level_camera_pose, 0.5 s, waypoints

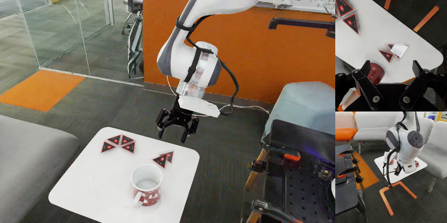R 39 561 554, -29 88 -38, 91 38 17, 88. Camera 632, 3 61 79, 100 -5 0
R510640389471588462591538517088

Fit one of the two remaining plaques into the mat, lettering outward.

R510641385486597483593507465088
